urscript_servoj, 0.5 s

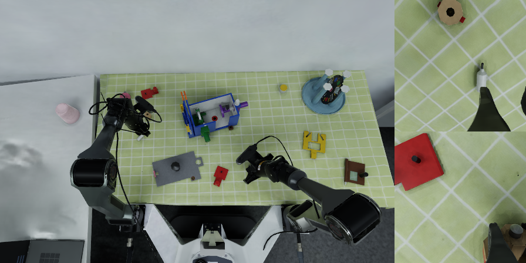R joints 35 80 -23 11 20 -21, 180 -159 32, 20 20 -96, 70 -72 0, 22. L joints -2 101 -68 -2 59 38, 332 281 84, 0 -2 -100, -64 -77 1, 34. Camera -4 -1 999, 33 5 -94, 0 -100 -6
servoj([0.6112, 1.3983, -0.3955, 0.1924, 0.3469, -0.3612]) # right
rq_move(200) # right
servoj([-0.0287, 1.7607, -1.1892, -0.0372, 1.0338, 0.6613]) # left
rq_move(168) # left

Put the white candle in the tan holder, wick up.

rq_move(229) # right
servoj([-0.0112, 1.7797, -1.1760, -0.0263, 1.0076, 0.6690]) # left
rq_move(166) # left
